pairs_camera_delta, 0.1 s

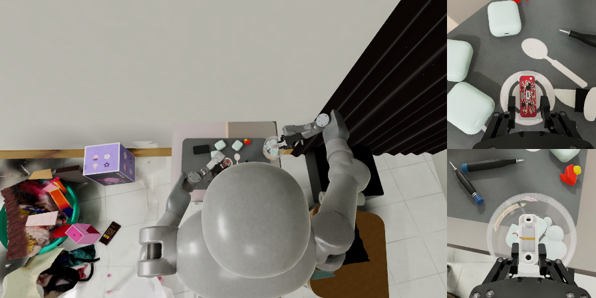R 292 -22 1265, -65 39 66, -20 -92 35, 22. L 0 84 1302, 57 -25 78, 68 68 -27, 29. Camera 1263, -1 -36 -93

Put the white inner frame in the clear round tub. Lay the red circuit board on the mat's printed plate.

R: position x=-3 y=+5 z=+10 rotation rx=-0.3 ry=-0.2 rz=+0.1 grip=-9 | L: position x=+0 y=-1 z=+0 grip=+2
